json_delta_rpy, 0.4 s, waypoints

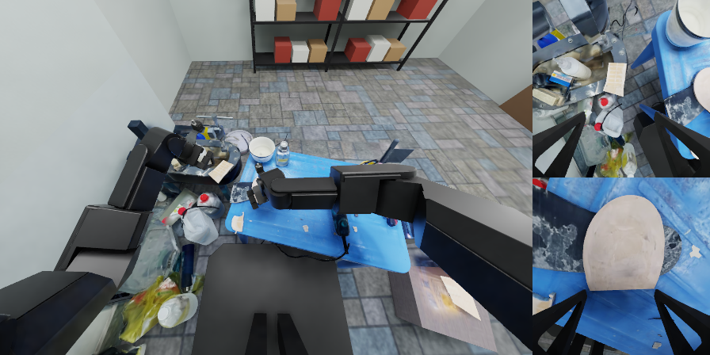R 439 19 26, 9 4 -100, 41 -91 0, 98. L 561 274 112, 34 -16 -93, -42 -91 0, 99. Base. Camera 218 25 568, 50 0 -87, 1 -100 0

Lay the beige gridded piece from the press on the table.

{"right": {"position": {"x": 0.5, "y": 2.3, "z": 22.3}, "rotation": {"roll": 0.0, "pitch": -0.1, "yaw": -0.6}, "grip": 1.00}, "left": {"position": {"x": 14.0, "y": -0.5, "z": -28.9}, "rotation": {"roll": -0.1, "pitch": -0.3, "yaw": -3.6}}}
